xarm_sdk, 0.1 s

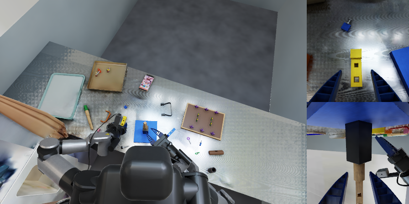R 330 -28 115, 72 67 -21, -68 73 -1, 38. L 408 170 43, 67 -19 -71, -28 -96 0, 53. Camera 30 -36 1193, 43 -1 -90, 1 -100 2
right.set_servo_cartesian([330.1, -27.9, 115.0, -177.9, 78.0, -134.9])
right.set_gripper_position(317)
left.set_servo_cartesian([407.7, 170.1, 42.9, -179.8, -44.5, -16.3])
left.set_gripper_position(439)

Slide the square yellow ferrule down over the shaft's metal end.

right.set_servo_cartesian([330.0, -27.9, 114.9, -177.5, 78.0, -134.6])
right.set_gripper_position(321)
left.set_servo_cartesian([407.9, 170.2, 42.9, -179.8, -44.5, -16.3])
left.set_gripper_position(419)
